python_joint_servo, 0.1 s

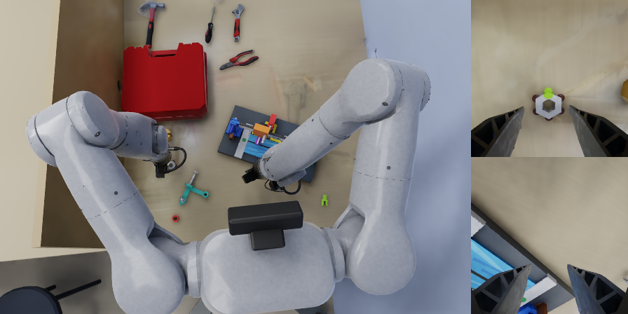R joints 28 -81 -65 -129 -25 13 20, 272 -41 83, 21 24 -95, -44 89 13, 35. L joints -27 -69 86 -105 114 -8 15, 340 251 38, 1 0 -100, 100 -7 1, 45. Camera 22 50 1057, 30 -3 -95, -10 -99 0
right.servo_j([0.492, -1.411, -1.126, -2.246, -0.433, 0.227, 0.351])
right.gripper.move(0.035)
left.servo_j([-0.469, -1.199, 1.498, -1.836, 1.984, -0.135, 0.255])
left.gripper.move(0.045)

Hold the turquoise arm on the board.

right.servo_j([0.436, -1.498, -1.094, -2.236, -0.491, 0.292, 0.372])
right.gripper.move(0.036)
left.gripper.move(0.047)
